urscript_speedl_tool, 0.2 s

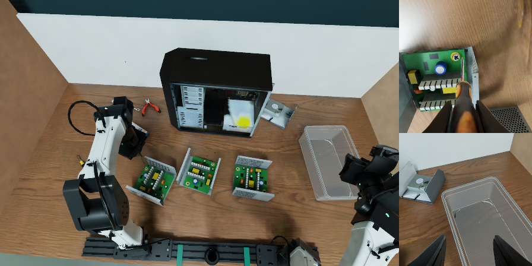R 471 584 241, 28 47 84, 94 5 -34, 39. L -238 709 323, 0 100 1, 45 -1 89, 19. Camera 870, 0 87 50, 100 0 0

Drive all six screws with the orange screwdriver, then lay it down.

speedl(in_tool([0.000, 0.000, 0.000, 0.00, 0.00, 0.00]), a=5) # right
rq_move(146) # right
speedl(in_tool([-0.001, -0.001, 0.009, 0.02, -0.02, 0.01]), a=5) # left
rq_move(255) # left
